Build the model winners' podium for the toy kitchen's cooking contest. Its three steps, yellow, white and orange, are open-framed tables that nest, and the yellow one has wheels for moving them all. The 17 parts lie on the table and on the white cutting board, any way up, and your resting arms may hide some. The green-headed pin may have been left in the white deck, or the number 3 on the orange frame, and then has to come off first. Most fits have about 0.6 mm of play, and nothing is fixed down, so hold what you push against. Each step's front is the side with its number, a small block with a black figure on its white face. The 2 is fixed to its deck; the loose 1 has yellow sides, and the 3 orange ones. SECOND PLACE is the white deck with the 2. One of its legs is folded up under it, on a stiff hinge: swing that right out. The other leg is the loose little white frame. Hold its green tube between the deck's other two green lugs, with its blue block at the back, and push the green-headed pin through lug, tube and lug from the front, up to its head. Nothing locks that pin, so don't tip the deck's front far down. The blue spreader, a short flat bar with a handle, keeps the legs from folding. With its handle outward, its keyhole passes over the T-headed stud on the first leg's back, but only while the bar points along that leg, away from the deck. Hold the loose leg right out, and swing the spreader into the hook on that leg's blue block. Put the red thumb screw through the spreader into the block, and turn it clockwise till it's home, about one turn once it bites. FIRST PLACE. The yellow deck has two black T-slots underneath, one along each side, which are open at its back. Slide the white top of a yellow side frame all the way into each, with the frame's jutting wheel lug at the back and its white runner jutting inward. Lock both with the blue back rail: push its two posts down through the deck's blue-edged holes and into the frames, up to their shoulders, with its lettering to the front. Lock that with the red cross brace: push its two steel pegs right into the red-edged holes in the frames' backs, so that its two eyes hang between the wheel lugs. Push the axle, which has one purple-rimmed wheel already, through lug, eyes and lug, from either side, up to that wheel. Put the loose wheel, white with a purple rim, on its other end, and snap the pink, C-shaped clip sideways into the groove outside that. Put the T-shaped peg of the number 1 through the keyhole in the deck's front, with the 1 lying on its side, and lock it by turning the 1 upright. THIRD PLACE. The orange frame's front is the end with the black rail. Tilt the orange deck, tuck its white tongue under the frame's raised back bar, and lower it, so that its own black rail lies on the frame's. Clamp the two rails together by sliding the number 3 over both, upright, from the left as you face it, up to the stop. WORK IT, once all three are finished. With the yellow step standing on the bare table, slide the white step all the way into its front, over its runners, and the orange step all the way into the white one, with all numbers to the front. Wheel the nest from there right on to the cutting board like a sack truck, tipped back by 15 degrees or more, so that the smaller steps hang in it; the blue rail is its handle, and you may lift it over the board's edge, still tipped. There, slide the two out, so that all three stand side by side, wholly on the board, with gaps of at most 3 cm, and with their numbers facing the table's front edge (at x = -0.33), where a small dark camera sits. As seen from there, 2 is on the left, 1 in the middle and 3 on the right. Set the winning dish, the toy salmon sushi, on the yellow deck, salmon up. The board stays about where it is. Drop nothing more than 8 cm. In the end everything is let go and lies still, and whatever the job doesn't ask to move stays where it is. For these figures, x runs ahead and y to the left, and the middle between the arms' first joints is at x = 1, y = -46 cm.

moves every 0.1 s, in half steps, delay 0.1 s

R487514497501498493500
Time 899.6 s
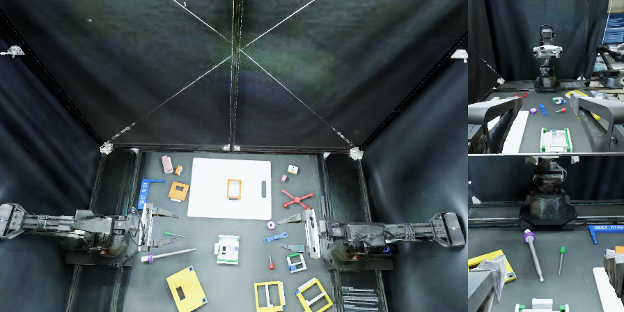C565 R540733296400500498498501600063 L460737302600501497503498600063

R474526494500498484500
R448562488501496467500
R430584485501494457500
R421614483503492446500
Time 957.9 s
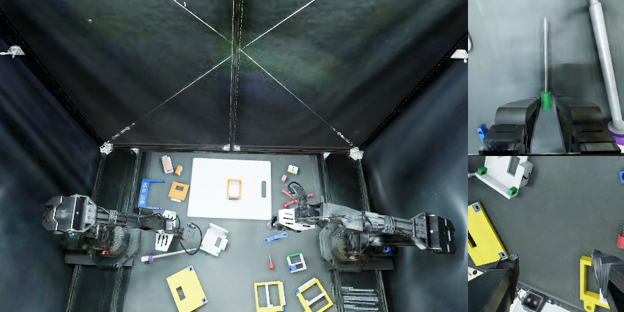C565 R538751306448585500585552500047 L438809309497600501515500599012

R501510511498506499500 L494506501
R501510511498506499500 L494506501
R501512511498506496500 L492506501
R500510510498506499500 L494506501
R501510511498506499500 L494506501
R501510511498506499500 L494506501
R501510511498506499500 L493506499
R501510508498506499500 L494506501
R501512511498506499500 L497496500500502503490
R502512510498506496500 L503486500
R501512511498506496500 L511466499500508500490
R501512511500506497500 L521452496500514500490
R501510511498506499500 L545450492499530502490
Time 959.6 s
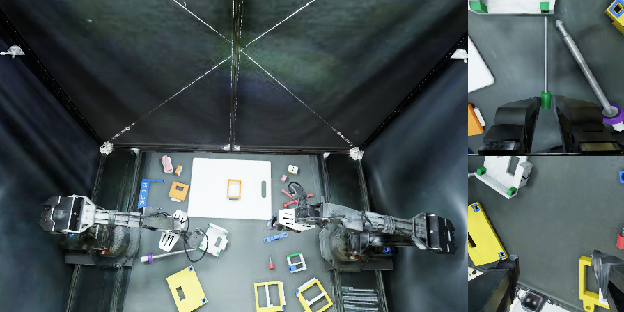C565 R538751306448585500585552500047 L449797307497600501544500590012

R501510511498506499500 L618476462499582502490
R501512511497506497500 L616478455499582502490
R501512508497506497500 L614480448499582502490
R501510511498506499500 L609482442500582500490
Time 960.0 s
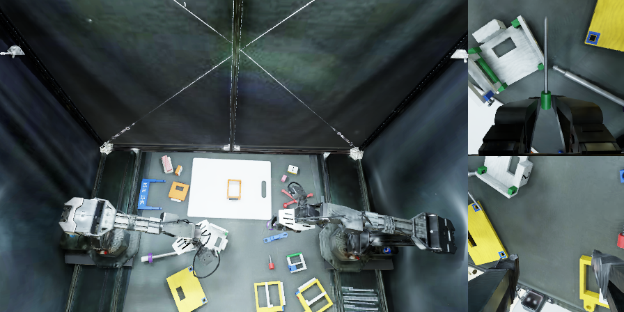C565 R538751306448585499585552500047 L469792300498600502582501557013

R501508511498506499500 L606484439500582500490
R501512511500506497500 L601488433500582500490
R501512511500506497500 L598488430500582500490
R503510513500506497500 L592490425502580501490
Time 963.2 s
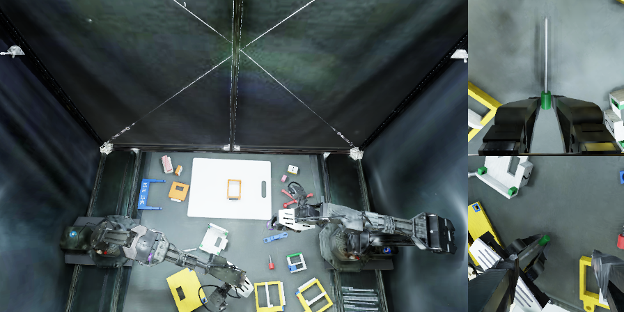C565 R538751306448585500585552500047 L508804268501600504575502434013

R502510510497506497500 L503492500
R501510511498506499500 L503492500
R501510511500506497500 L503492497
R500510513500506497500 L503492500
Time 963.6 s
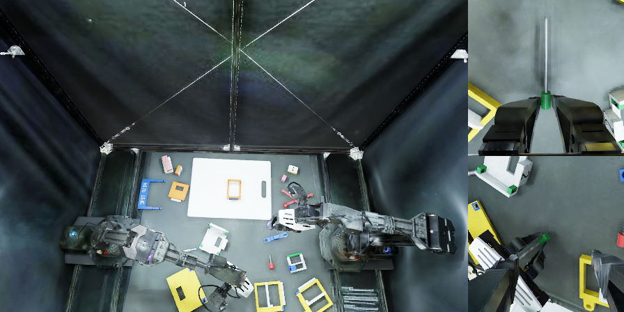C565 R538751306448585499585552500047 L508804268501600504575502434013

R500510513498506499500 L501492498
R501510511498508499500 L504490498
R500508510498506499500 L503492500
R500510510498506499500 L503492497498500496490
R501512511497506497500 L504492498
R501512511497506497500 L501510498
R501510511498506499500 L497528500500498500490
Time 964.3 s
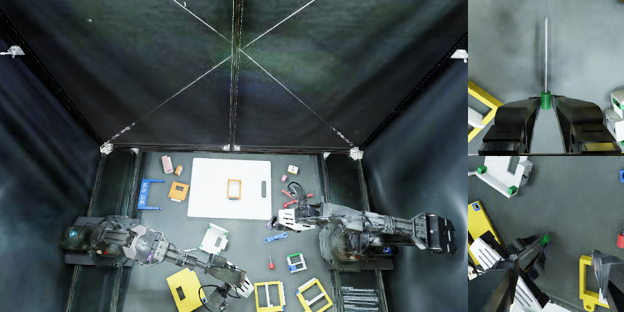C565 R538751306448585499585552500047 L509804267502600504575501434013

R501510511500506497500 L496534502
R501510511500506497500 L496534502
R501510511498508499500 L495532503
R501510511498508499500 L493526502
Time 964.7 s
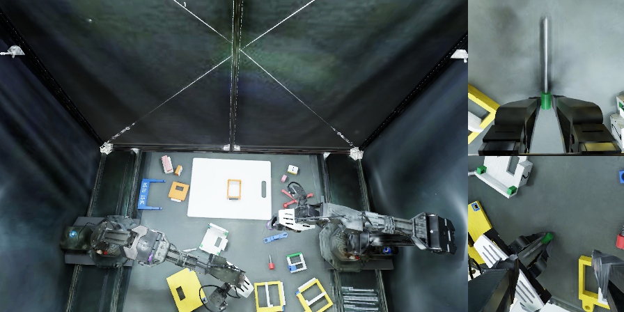C565 R538751306448585500585552500047 L509806267504600503575500434013

R501512511497506497500 L493520502
R501510511497506497500 L493516502
R500510510498506499500 L494514501
R501510511500508497500 L496512499
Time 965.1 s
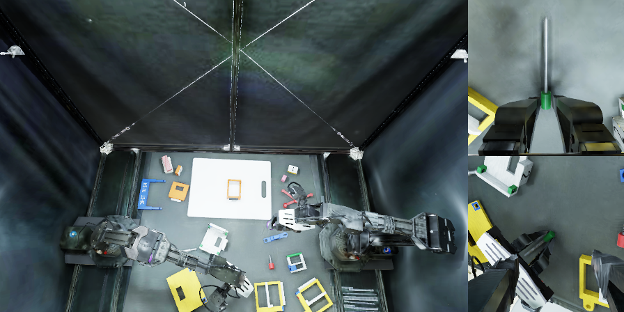C565 R538751306448585499585552500047 L509808267503600503575500434013

R501510511498508499500 L496510499
R501512511497506497500 L497508500
R500510510497506497500 L499506502
R502510510498506499500 L497508500
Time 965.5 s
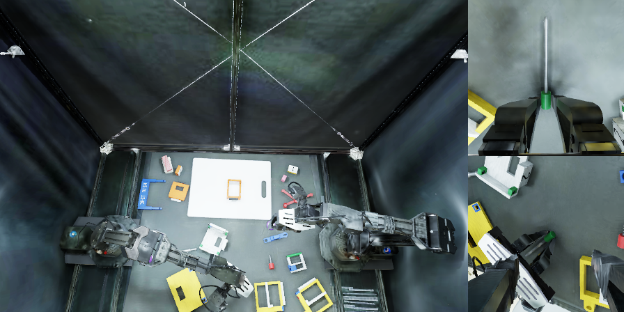C565 R538751306448585500585552500047 L509808267503600504576500435013

R501510511498506499500 L499506502
R500510510498506499500 L499506502
R501512511498506496500 L499506502
R501510511500506497500 L499506502
R501510511498506499500 L497508500
R501510511498506499500 L499506502
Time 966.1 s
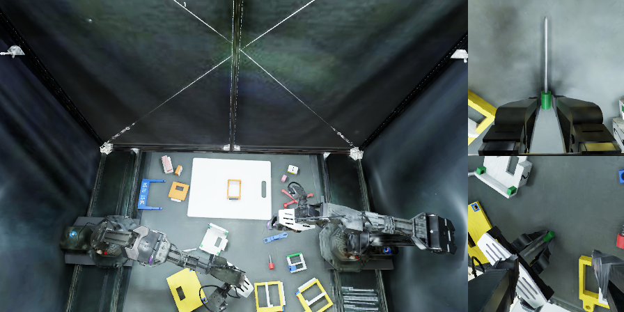C565 R538751306448585500585552500047 L509808267503600504576500435013

R501510511498506499500 L497506500
R500512510498506499500 L499506502
R500510510498506499500 L498506499
R501512511497506497500 L499506502
R501512511497506497500 L498506499
R501512511500506497500 L498506499
R503512513500508497500 L499506502
R503512513500508497500 L499506502
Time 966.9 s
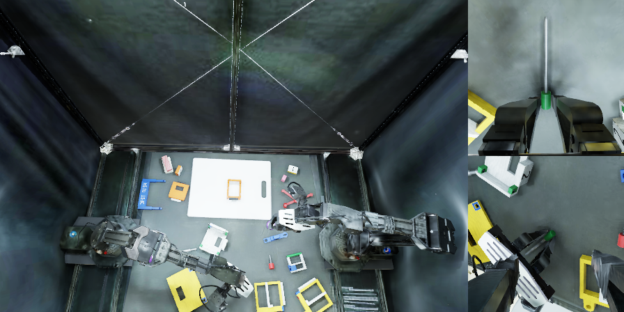C565 R538751306448585500585552500047 L509808267503600504576500435013

R502510510497506497500 L499506502
R501510508497506497500 L498506499
R501512508497506497500 L497508500
R501510511500506497500 L499506502
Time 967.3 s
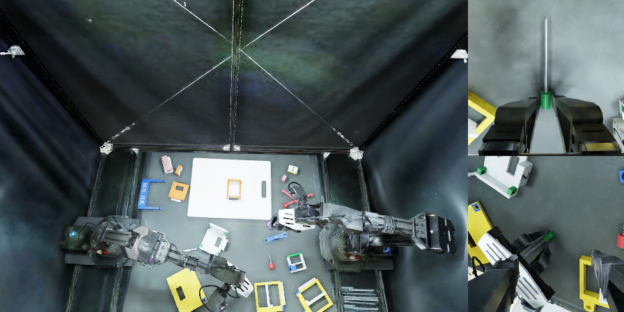C565 R538751306448585500585552500047 L509809267503600504576500435013

R501510511498506499500 L499506502
R506530512498508493487 L498502499500502500518
R510550510496510489487 L498498499500502500518
R519582487496504479492 L499498502500502500514
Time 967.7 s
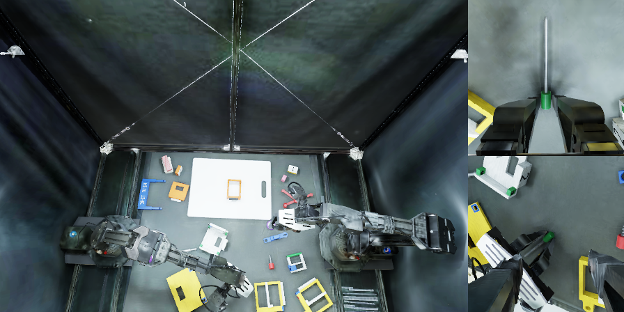C565 R539753306449586500586551499039 L509809267503600504576500435021

R525602466496498473500
R538624443498490468500 L503492500498500499500
R549634437499486466500 L509482495498500496500
R564634436503484464500 L506466492
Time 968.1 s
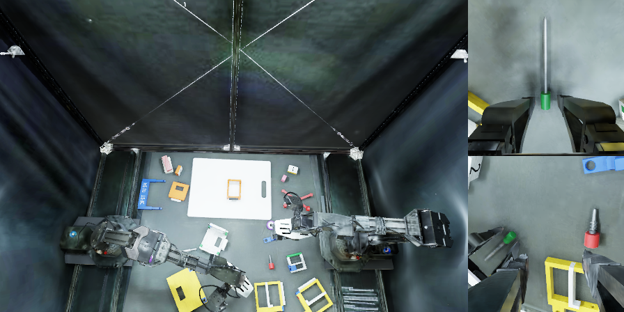C565 R543769299462592497592539503034 L509809267503600504575500434029

R576632441506484464500 L504452488
R582620453506486467500 L496428505498488496500
R583608461507486469500 L486414520497476495500
R566582479506492477500 L474394541495458493500
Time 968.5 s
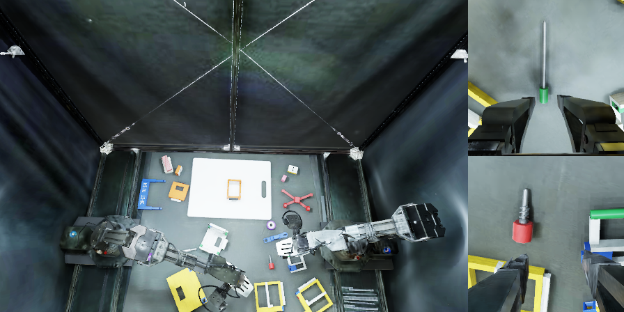C565 R554789287480598496597520516034 L508803268503600504578500437029

R551560488507496482500 L463386558495442491500
R531536500504502488500 L454382576492428488500
R521522506503504493500 L444382578492422488500
R515514510501506496500 L434390575489422488500
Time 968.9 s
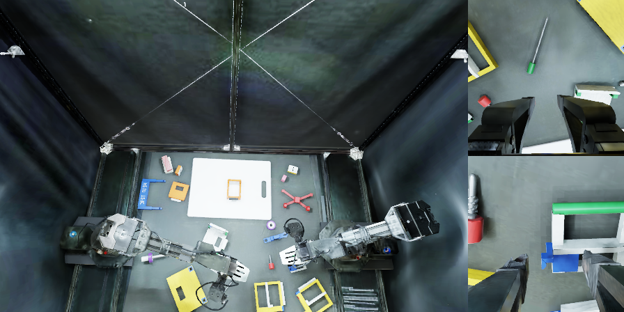C565 R560797284488599497597512522034 L503786275507600502593495464029

R512514510501506496500 L425398573489422488500
R512512510501506496500 L427412565489428488500
R511512509501506496500 L428426557489434491500
R511512509501508496500 L445450543491450495500
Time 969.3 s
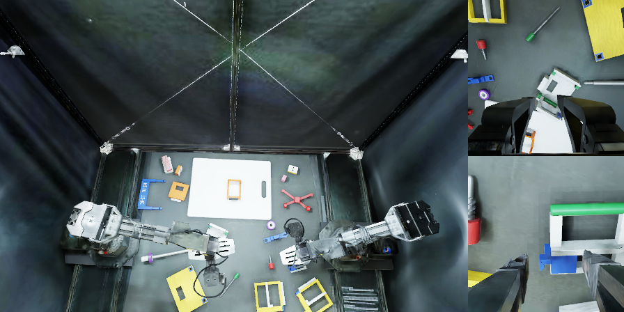C565 R561797284488599498597512523034 L489766289515599500597486517029

R511512509501508496500 L460468530493466497500
R511512509501506496500 L479488514497482500500
R511512509501506496500 L489496507500492500500
R509510508500506497500 L499502504
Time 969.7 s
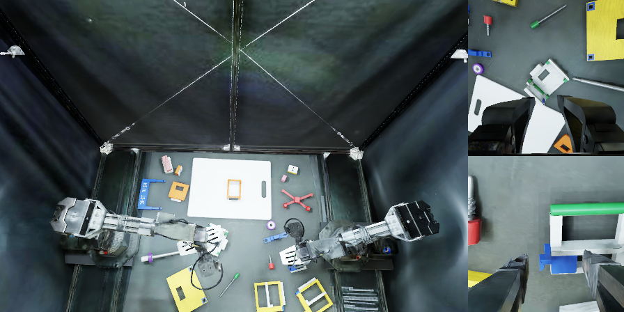C565 R561797284488599498597512522034 L483760293517599500592485536029

R505506507 L505506504
R507508508500506497500 L506506502
R507508508 L504506501
R507508508 L504506501
R507508508501506498500 L503506503
R507508508 L502506501
R507508508 L503506503
R507506508 L503506503
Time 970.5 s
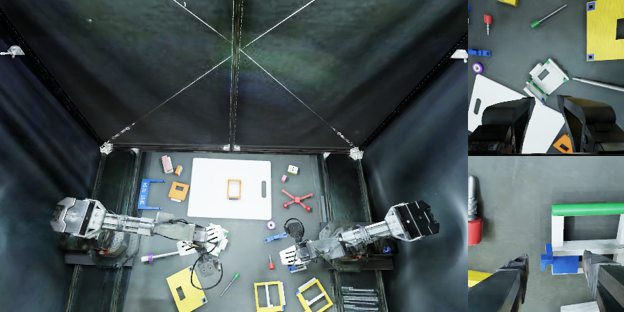C565 R560797284488599498597513522034 L483760293517599500592484536029

R508508506 L503506503
R508508506 L502506501
R507506508 L503506503
R508508506 L503506503
R508508506 L503506503
R508508506 L503506503
R508506506 L503508503
R508508506 L503506503
R515520507501504493500 L503506503
R523532506502502491500 L503506503
R519544505503502493500 L502506501
R512550504 L503506503
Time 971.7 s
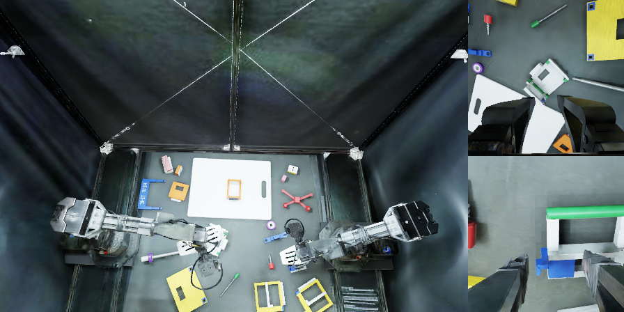C565 R561799284489599498597511522034 L483760293517599500592484536029

R507550503 L503506503
R506548505 L503506503
R508540506 L503506503
R508532506 L503506503
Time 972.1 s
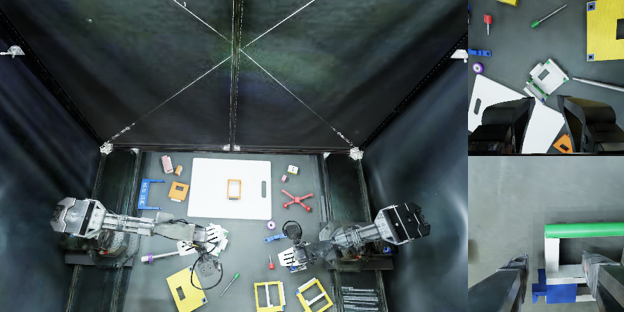C565 R561806284490599499597510523034 L483760293517599500592484536029

R511524506 L503506503
R511518506 L503506503
R512514507503504497467 L503506503
R513510506503502497467 L502504504
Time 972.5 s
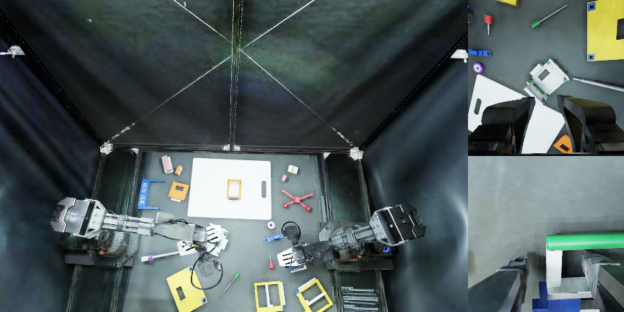C565 R561809283490599499597510523027 L483760293517599500592484536029

R513508506500504497481 L500506500
R513508506500504497493 L502504501
R512508507500504497493 L502506501
R515508507501504496493 L502506501
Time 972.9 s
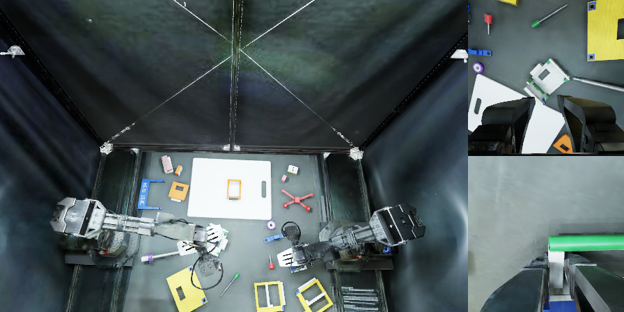C565 R561809283489599499597511524009 L483760294517599500592484537029

R514508509501504496493 L502504501
R512508507501504496493 L502504501
R512508507501506496493 L502504501
R512508507501506496493 L500504500
R502502507500504500493 L502504501
R493498505499506502493 L502504501
R495498506 L502504501
R498500506 L502504501
R499500507
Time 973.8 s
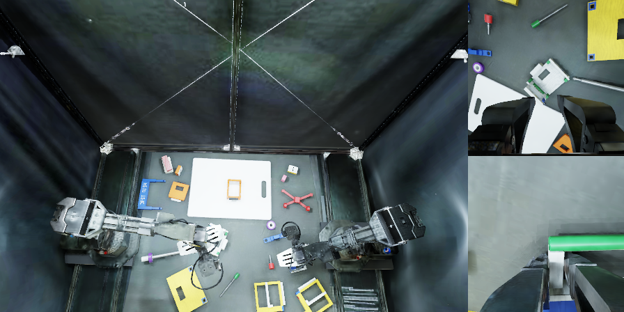C565 R560809283489599499597511523009 L483760294517599500592484537029

R499500507 L500506500
R499500507 L502504501
R499500507
R499500507 L502504501
R501502506
R501500506
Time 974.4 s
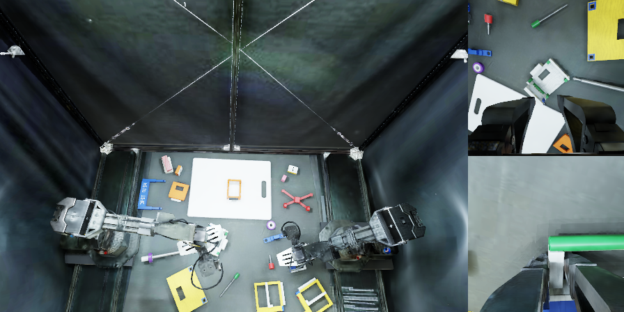C565 R560809283489599499597511523009 L483760294517599500592484537029

R499500504 L502504501
R501502506 L502504501
R502500504
hold
R499500504
R501502506
R502502504
R500502503
R500502503
R499502504
R503492500500500500493 L500498500
R503484497 L500494500
R491464498499504502493 L500494500
R483450502497510503493 L500496500
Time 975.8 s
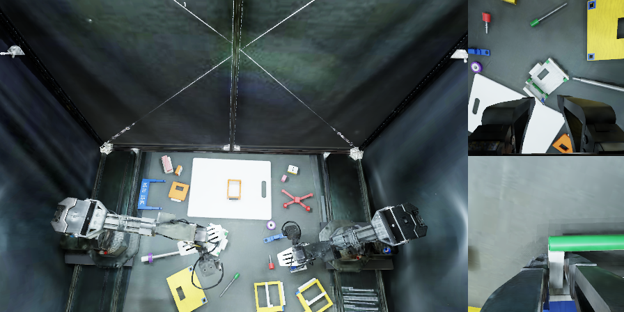C565 R560807283489599499597511523009 L483761294516599500592485537029

R454436506492526509493 L501496498
R429428512486538514493 L501494498
R399426523481554520493 L501496498
R381426532477562522493 L503496500
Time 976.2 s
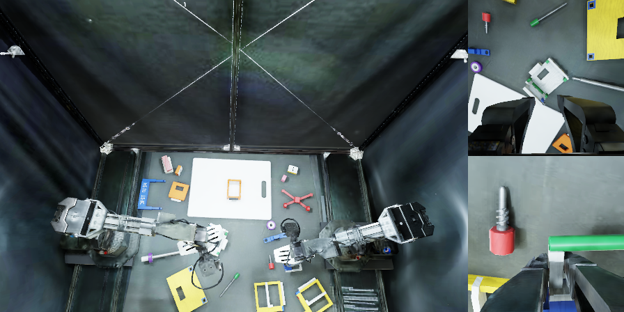C565 R554798283484599496598516513009 L483761294516599500592485537029

R375420543475566524493 L503496500
R376416551476564527493
R383412562476562527493 L500496500
R386410570475562528493 L500496500
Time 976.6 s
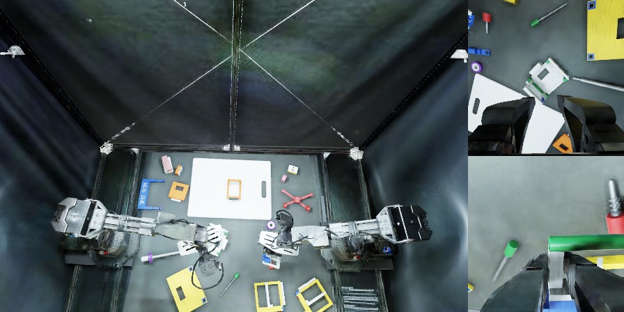C565 R531782291466593491590530469009 L483761294516599500592485537029

R393406581475560528493 L500496497
R400404586475558528493 L501496498
R410400595475556528493 L503496500
R416396597476554530493
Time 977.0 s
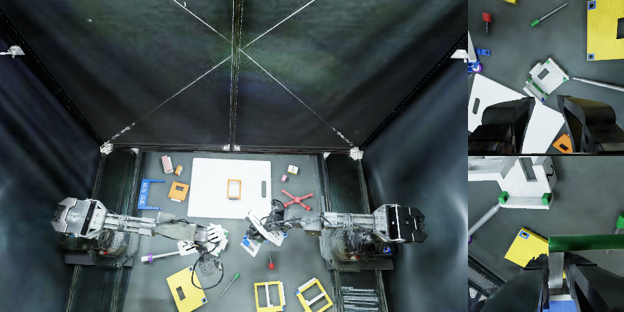C565 R516769302450586493571536440009 L483761294516599500592485537029

R430400595479548529493 L507482503499502494500
R440404590480542528493 L515468504499504489500
R458426571484532523493 L522436510501510480500
R470446556489524517493 L527408514500516472500
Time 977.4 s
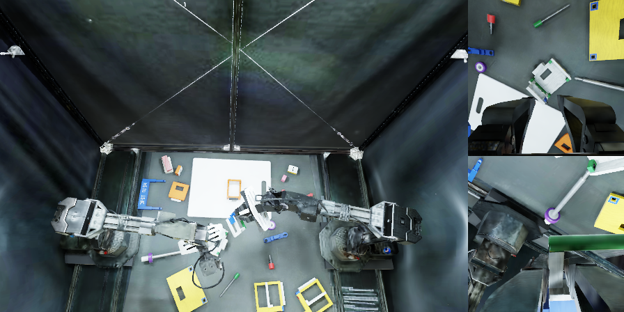C565 R503751319435576499543536417009 L485759294519598500592483536029

R482468532494514511493 L530376520502522463500
R491482518496508505493 L531360525504524457500
R496490512497506503493 L529388528509526451500
R498492512497506503493 L523422532512526448500
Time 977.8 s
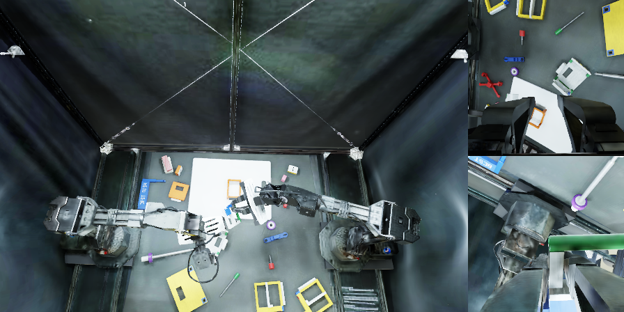C565 R500747323431573501536535413009 L489742298535594499591467525029

R498492512 L520468532515524450500
R498492512 L518500532516522451500
R500494510 L512510523513516462500
R498492509 L506514518510510472500
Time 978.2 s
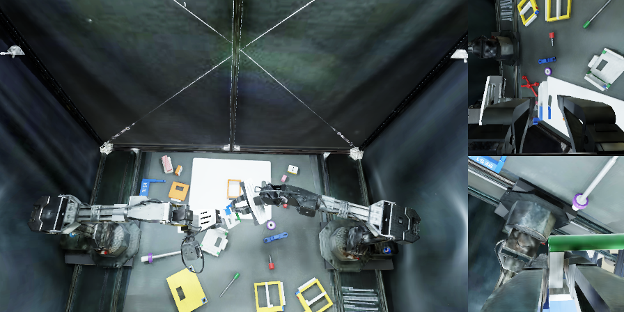C565 R500747323431572501535535413009 L494734304563577499577437505029

R498494509 L501508508505506484500
R500492510 L499504502502502494500
R500492510 L498504499
R500490510500502503493 L498506496
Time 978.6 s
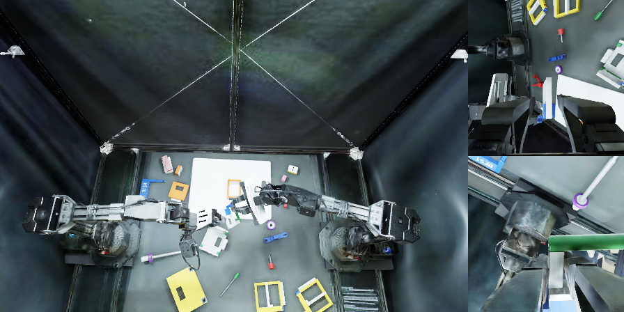C565 R500747323431572501535534413009 L495735306570571500571430500029

R500492510 L498504496
R500490510 L499504494
R500492510 L499504494
R500490510 L498504493
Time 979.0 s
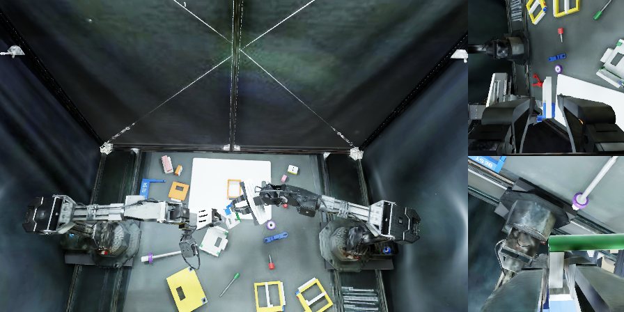C565 R500746323431572501535534413009 L495735306570571500571430500029

R501492511 L498504493
R500492510 L498504493
R500492510 L499504494
R500492510 L499504494
R500492510 L499504494
R500492510 L498504493
R500492510 L499504494
R501492511 L499504494
R500490510 L499504494
R499492507 L497506495
R499492507 L499504494
R499492504 L499504494
R499492504 L498504496
R499492507 L498504496
R499492504 L498504496
R499492504 L499504494
R499492504 L498504496
R498488506 L498506496
R501494506 L499504494
R499492504 L498502496
R498492506 L498504496
R499492504 L500516497
R499490504 L503524497499502502500
R499492507 L513534500
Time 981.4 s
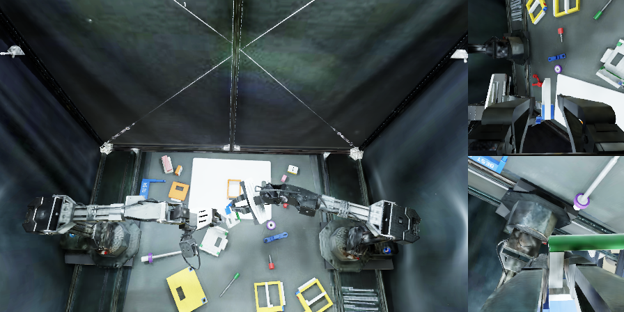C565 R500746323431572501535534413009 L495735306570571500571430501029

R499492504 L526540500
R499492507 L534536502
R499492504 L536526503500500500500
R499492507 L532516502
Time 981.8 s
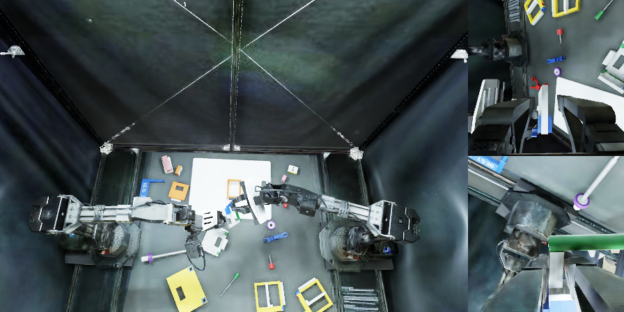C565 R500746323431572501535534413009 L499740305570571499571430501029

R499492507 L526510503
R499492504 L519504502
R498492506 L513502503
R499492507 L509500502500500497472
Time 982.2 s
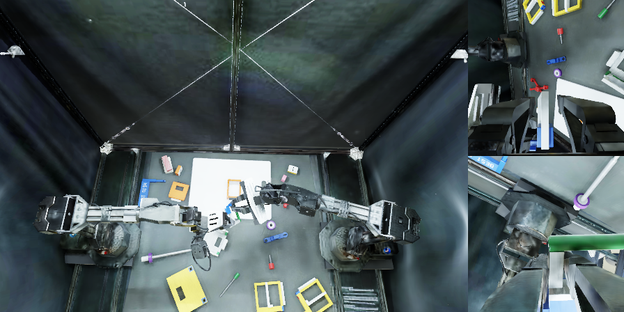C565 R500746323431572501535534413009 L503744306570572499572430501029

R499490504 L506494502500500497472
R501492506 L505496504498500499484
R499492507 L503496503501500498492
R499492504 L503496503501500498493
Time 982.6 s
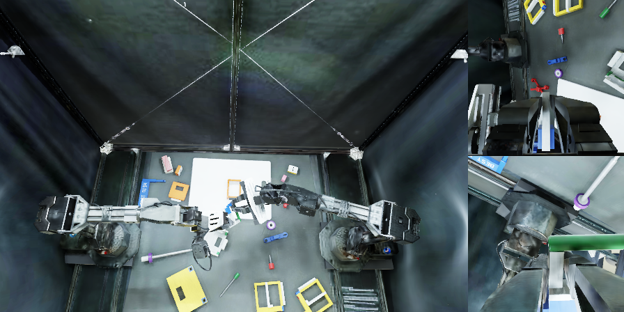C565 R500746324431572501535534413009 L503744306570571499571430501009

R499492504 L504498501500500500492
R499492504 L504496501
R499492504
R499492504 L504496501
R499492504
R499492504 L503498500
R499492504 L502500501
R499492504
R499492504
R499492504
R499492504
R499494504
R499492504
R500494503
R499492504
R498492506
R499492504
R499492504
R499492504
R499492504
R499492504
R499492502
R499492504
R499492504
R499492504
R499492504
R499492504
R499494504
R499492504
R499492504
R499494504
R499494504
R499492504
R497490500500502503516
R498488496499502504516
R503500500498502499512
R509522502498500493500
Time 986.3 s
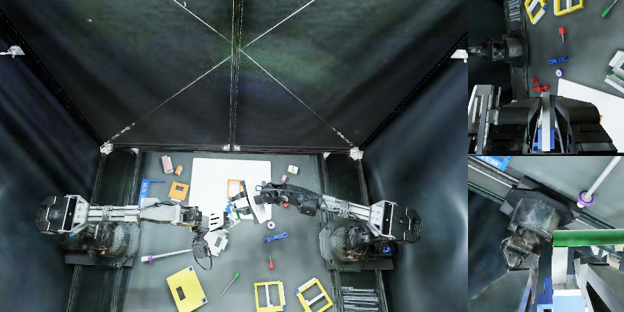C565 R500745324430571501533535412022 L504744306571571499571429500009

R510522503498500493500
R509516502
R516506500
R523500498
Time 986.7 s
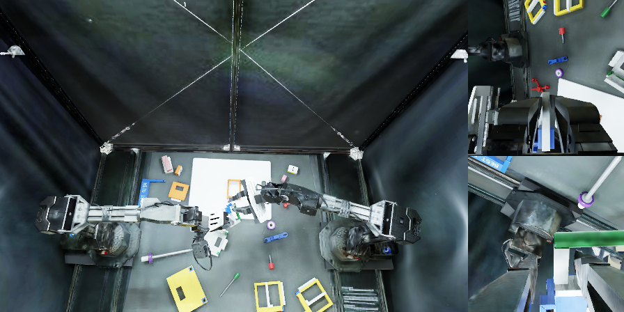C565 R501745324430572501533534412023 L503744306570571499571430500009

R535484498
R547476497500500497500
R568468489502500501500
R586468480500500503500
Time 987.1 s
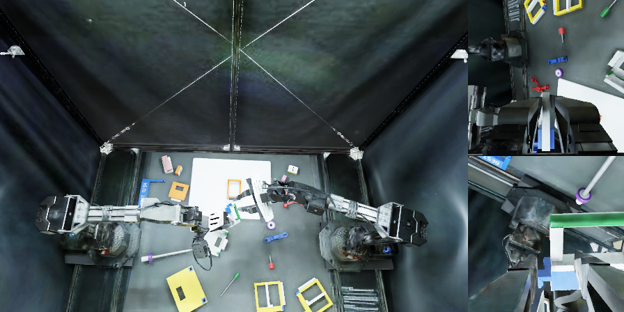C565 R505741324430572501533534412023 L503744306570571499571430500009

R602468469507498508500
R613476463511496509500
R593480475527492511500
R566486492538488513500
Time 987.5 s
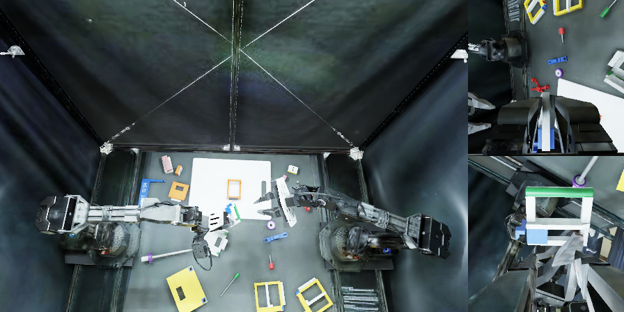C565 R523731320424565505530542414023 L503744306570571499571430500009

R526486513555484511500
R494480526568482511500
R476472530576480510500
R470466527579478510500
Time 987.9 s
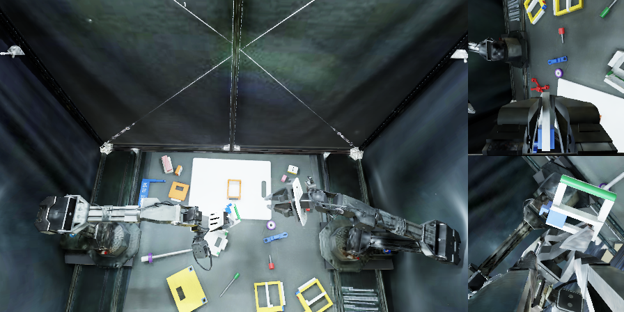C565 R528723323417552520529572437023 L503744306570571499571430501009

R469460519581478509500
R470458512581478509500
R468456498581476509500
R469454490581478509500
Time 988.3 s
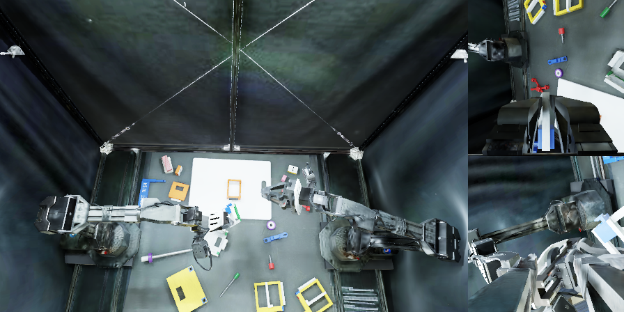C565 R525713326411534530527593476023 L503744306570571499571430501009

R472452480581478509500
R473454470582476507500
R475456461583476508500
R477458453582478510500
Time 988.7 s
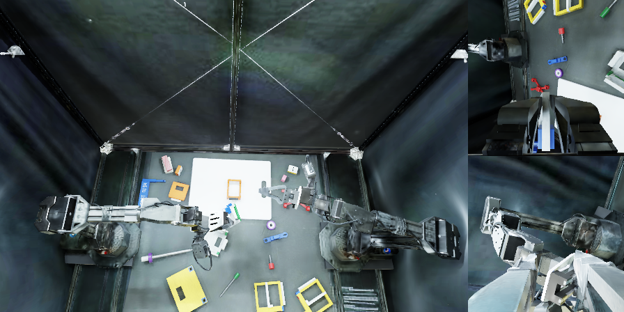C565 R521700324405511530519594526023 L503744306570571499571430501009

R478462444582478510500
R480464435581478511500
R485468426581478511500
R487474420580478513500
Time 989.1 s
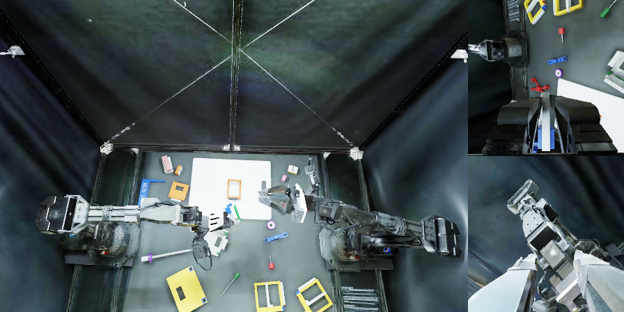C565 R519688315402489518506570571023 L503744306570571499571430501009

R490494443549484506500
R490512471521490499500
R488524490505496494500
R490522497
